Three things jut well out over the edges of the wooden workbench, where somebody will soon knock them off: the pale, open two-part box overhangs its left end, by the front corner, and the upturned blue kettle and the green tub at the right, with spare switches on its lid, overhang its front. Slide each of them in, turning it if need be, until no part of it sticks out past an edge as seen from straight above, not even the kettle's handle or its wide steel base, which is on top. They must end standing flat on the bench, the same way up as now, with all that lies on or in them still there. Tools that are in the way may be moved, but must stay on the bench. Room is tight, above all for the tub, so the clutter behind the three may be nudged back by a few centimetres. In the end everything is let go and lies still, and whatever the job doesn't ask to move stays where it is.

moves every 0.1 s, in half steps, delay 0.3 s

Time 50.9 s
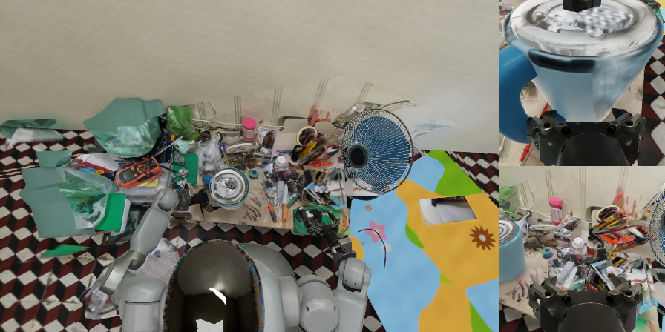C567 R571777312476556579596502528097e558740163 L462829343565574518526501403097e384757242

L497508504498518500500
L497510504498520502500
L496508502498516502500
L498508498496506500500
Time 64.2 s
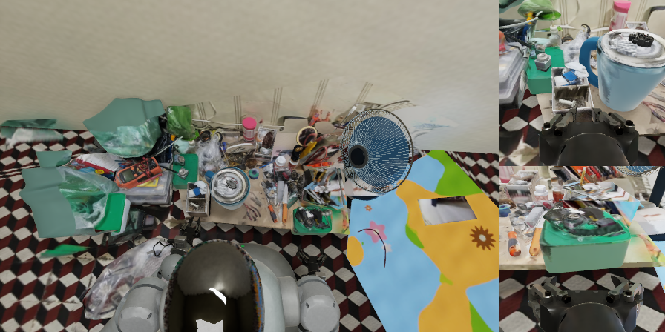C567 R577835287505555584600504491097e554731156 L437803311510570571599500486026e377735184

L496498502
L494498503
L494498503
L494498503
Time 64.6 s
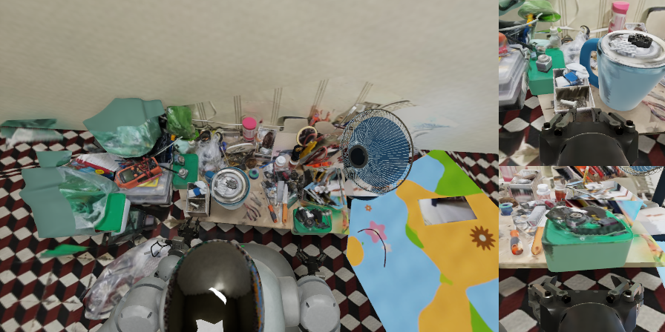C567 R576836287504555583600504492097e558730156 L436802310510570571599500485026e375732185

L494498503
L494498503
L494498503
L496498500
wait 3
R504500520
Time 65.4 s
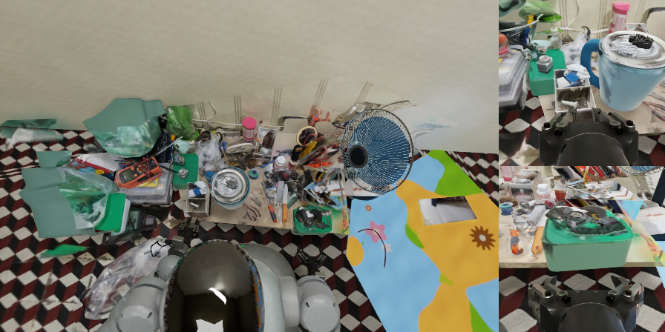C567 R576836287504555583600504492097e558730157 L436802310510570571599501486026e374732185

R507500537
R508498551e547520527
R510498549e556518528
R504500550
R504500550
R504498532
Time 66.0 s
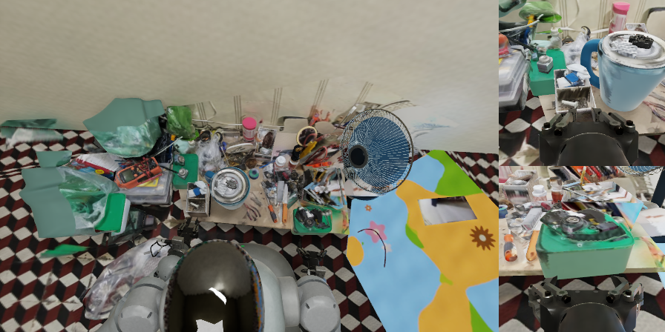C567 R578836294505555583600504491097e562734160 L436802310510570571599501486026e374732185

R506496530e526510517
R506498530e529510521
R506494536
R503494524
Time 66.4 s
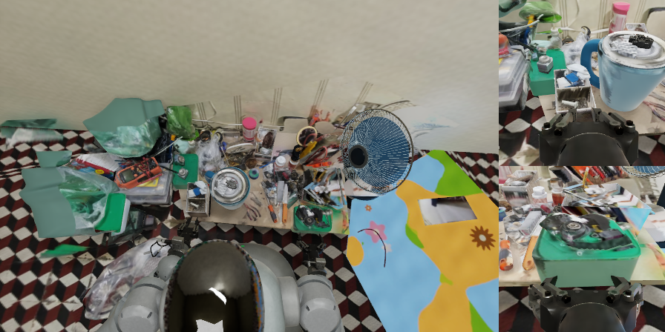C567 R578836301504556583600504492097e567737164 L435802310510569571599501486026e374732185

R502496520
R503496522
R503492526
R503490526
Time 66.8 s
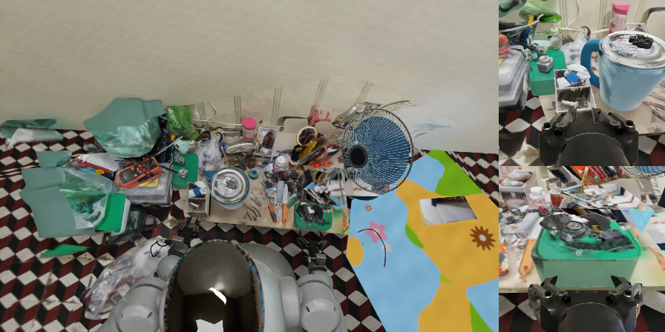C567 R579837305504556583600504492097e570739167 L435802310510569571599501486026e374732185

R503490526
R503490526
R503488526e514506512
R503488522e513504510
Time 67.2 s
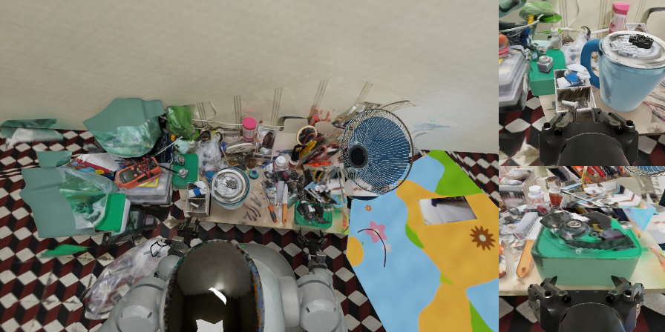C567 R579837307504556582600504492098e571740168 L435802310510569571599501486026e374732185

R500488518
R500488516
R500488514
R500488514
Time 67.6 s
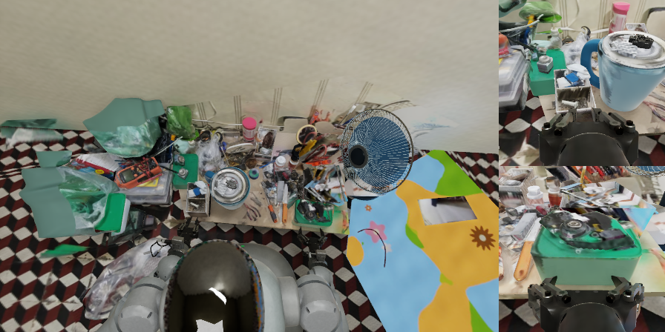C567 R580838308505557582600504492098e572741169 L435802310510569571599501486026e374732185

R500488514
R500488514
R500488514
R500488514
R499488512
R499490512
R499490512
R499488512
R499490512
R499490512
R499490512
R499490512
R499490512
R498486500
R497482490
R497482476
R497488462
R496486448
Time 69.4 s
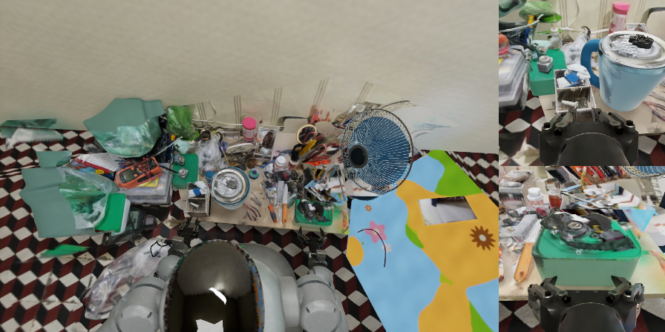C567 R580836309504555583600504492098e572740169 L435802310510569571599501486026e374732185

R493480438
R495482440
R496484450
R498488466
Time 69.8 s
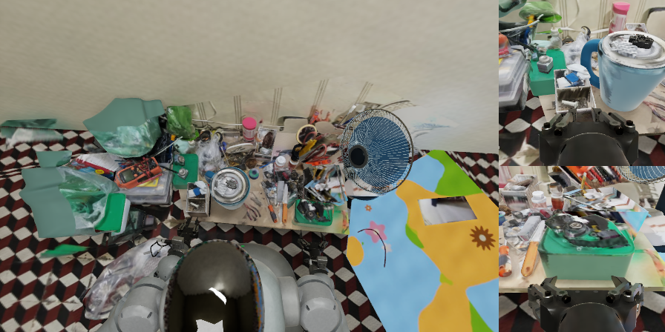C567 R579833301504555584600504493098e572734164 L435802310510569571599501486026e374732185

R497492474
R499496488
R499500494e508494499
Re508496501
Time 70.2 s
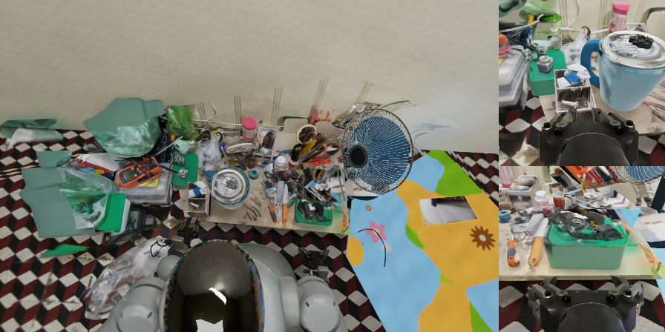C567 R578830292504555583600504492098e571727159 L435802310510569571599501486026e374732185

hold
R500502496
hold
hold
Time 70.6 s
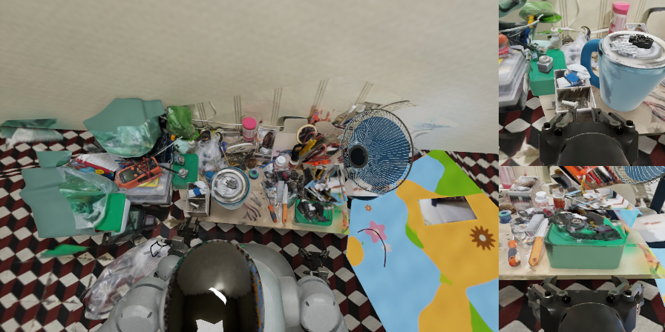C567 R578829291504555584600504492098e571726158 L435802310510569571599501486026e374732185

hold
hold
hold
hold
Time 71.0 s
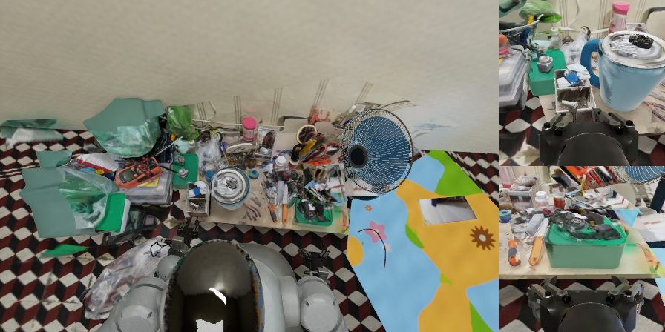C567 R578830291504555583600504492098e571726158 L435802310510569571599501486026e374732185

hold
hold
hold
hold
